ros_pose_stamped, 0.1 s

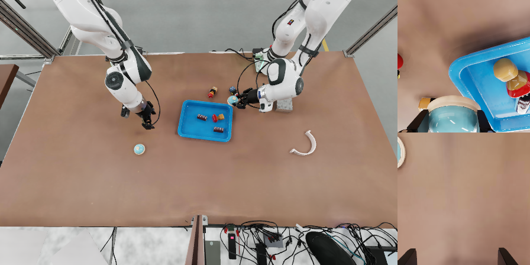R 465 -245 138, 3 12 -99, -100 -1 -3, 85. L 331 239 130, -28 -55 -79, 88 -47 1, 55. Camera 816 24 948, -33 -1 -94, 0 100 -1
right_pose: {position: {x: 0.4651, y: -0.2452, z: 0.1383}, orientation: {x: -0.712, y: 0.700, z: 0.032, w: 0.052}}
right_gripper: {position: 0.0852}
left_pose: {position: {x: 0.3313, y: 0.2390, z: 0.1298}, orientation: {x: 0.812, y: 0.484, z: -0.276, w: 0.173}}
left_gripper: {position: 0.0548}

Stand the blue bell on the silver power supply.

right_pose: {position: {x: 0.5321, y: -0.3092, z: 0.1121}, orientation: {x: -0.711, y: 0.700, z: 0.044, w: 0.045}}
left_pose: {position: {x: 0.3221, y: 0.3402, z: 0.1341}, orientation: {x: 0.880, y: 0.369, z: -0.276, w: 0.116}}
left_gripper: {position: 0.0148}
